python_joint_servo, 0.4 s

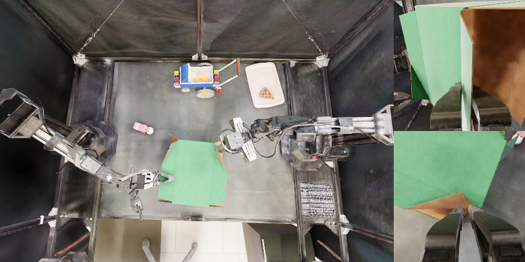R joints -3 -21 39 27 33 -41, -32 -90 193, -22 64 -74, 94 35 3, 3. L joints -37 -12 48 80 28 -11, -148 99 149, -4 -81 -59, 3 59 -81, 2. Camera -144 -1 987, 21 1 -98, 2 -100 -1
right.servo_j([-0.049, -0.365, 0.676, 0.473, 0.585, -0.716])
right.gripper.move(0.003)
left.servo_j([-0.649, -0.203, 0.842, 1.391, 0.484, -0.195])
left.gripper.move(0.002)

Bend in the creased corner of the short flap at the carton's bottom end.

right.servo_j([-0.064, -0.332, 0.677, 0.219, 0.670, -0.583])
right.gripper.move(0.019)
left.servo_j([-0.641, -0.203, 0.823, 1.399, 0.473, -0.194])
left.gripper.move(0.000)
